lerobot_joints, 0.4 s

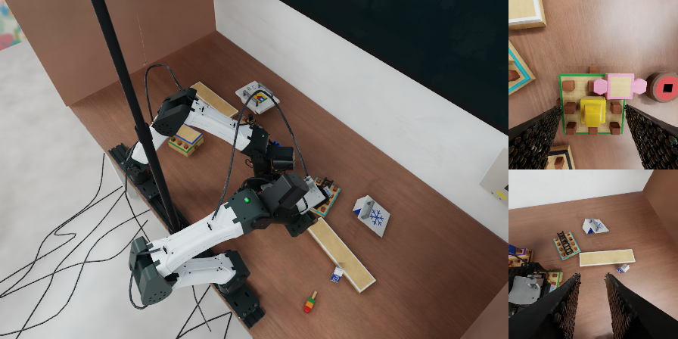R joints -12 45 50 -50 1 1, 239 -300 240, 69 -16 -70, -22 -97 1, 34. L joints -49 125 94 -50 12 53, 267 -116 54, -5 -26 -96, -97 23 -1, 88. Camera -168 -549 1070, 38 44 -81, 76 -65 0
{"right_j1.pos": -11.6, "right_j2.pos": 44.9, "right_j3.pos": 50.3, "right_j4.pos": -50.2, "right_j5.pos": 0.7, "right_j6.pos": 0.8, "right_grip.pos": 38, "left_j1.pos": -49.5, "left_j2.pos": 124.6, "left_j3.pos": 93.6, "left_j4.pos": -49.9, "left_j5.pos": 12.0, "left_j6.pos": 52.9, "left_grip.pos": 97}

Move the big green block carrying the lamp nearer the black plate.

{"right_j1.pos": -11.6, "right_j2.pos": 44.9, "right_j3.pos": 50.3, "right_j4.pos": -50.2, "right_j5.pos": 0.7, "right_j6.pos": 0.8, "right_grip.pos": 38, "left_j1.pos": -49.6, "left_j2.pos": 124.9, "left_j3.pos": 93.7, "left_j4.pos": -50.0, "left_j5.pos": 11.7, "left_j6.pos": 52.3, "left_grip.pos": 92}
